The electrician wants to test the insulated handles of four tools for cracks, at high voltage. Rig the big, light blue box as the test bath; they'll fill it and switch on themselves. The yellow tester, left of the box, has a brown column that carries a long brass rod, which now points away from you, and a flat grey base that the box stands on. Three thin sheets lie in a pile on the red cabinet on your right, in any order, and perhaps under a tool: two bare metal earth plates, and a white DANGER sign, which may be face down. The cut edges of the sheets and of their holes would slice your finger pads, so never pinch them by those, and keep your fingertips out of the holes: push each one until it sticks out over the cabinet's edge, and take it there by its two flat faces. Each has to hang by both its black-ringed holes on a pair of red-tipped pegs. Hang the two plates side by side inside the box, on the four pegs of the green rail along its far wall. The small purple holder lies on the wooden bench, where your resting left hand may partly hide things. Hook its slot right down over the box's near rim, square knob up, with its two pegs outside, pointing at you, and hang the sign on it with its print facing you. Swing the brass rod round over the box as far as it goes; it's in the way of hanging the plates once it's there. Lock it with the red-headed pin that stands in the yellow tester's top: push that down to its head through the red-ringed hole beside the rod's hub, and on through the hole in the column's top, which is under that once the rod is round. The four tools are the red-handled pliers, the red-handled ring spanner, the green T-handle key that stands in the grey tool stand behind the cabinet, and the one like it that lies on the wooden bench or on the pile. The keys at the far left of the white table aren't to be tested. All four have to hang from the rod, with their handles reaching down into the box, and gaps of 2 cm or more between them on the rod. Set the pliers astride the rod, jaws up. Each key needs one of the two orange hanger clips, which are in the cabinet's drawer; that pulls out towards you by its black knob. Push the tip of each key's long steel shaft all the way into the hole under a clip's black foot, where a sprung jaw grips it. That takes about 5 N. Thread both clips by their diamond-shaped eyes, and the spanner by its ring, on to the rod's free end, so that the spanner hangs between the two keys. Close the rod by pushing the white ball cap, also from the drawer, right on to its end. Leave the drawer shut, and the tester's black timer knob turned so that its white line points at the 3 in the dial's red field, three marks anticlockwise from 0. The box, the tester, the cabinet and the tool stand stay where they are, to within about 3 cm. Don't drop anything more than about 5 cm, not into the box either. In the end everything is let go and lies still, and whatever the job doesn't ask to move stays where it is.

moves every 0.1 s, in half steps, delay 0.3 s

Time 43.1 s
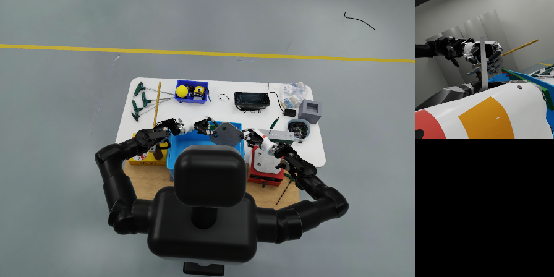C560 R541753402405475520509539592006e613720312 L514747407597506475524522595028e412711353

L508500497502502500484
L508500497500502500487
L506498498500500500493
L504498498
L504498498
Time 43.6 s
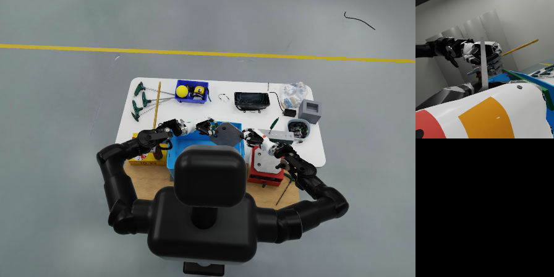C560 R541753402405475520509539592006e613720312 L516748406596506474524521595009e414712353

L504498498
L504498496
L504498498
L502498498
L502498498
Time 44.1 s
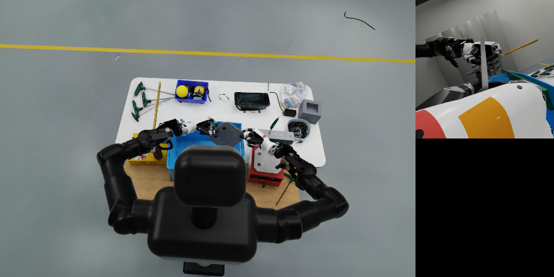C560 R541753402405475520509539592006e613720312 L516748406596507474524521595008e414712353

L502498498
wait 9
R504500500500500500518
R508498499500500500518
R508500499500500500514
R512504503500502500511 L498500504
R522508500498502500507 L496500504
R530512496 L498500504
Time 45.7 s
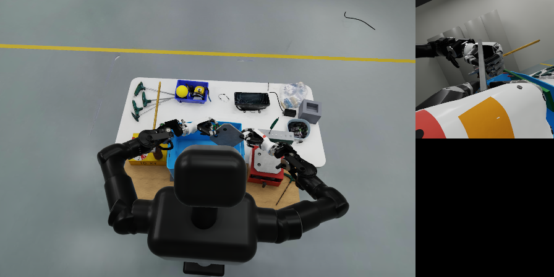C560 R541752402405475519508538592014e613720312 L517748405596506473525521595007e414712353

R532514498
R522512500
R520510499
R520510499
R524512500
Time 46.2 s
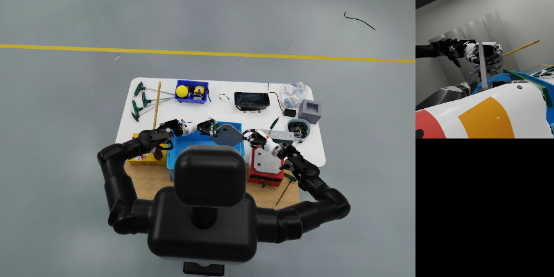C560 R545753401405474519507539592019e614719311 L517748405596506474525521595007e414712353

R522510498
R522512498
R518510499
R514508501
R510506501
